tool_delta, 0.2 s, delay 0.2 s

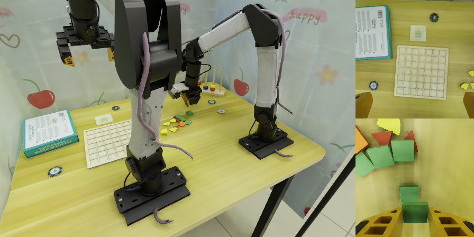R 50 415 747, -8 99 6, -47 -9 88, 24. L -250 163 552, -25 88 40, 87 2 50, 94. Camera 474, 0 56 83, 100 0 0

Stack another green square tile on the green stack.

R495491532511495500495 L500500500
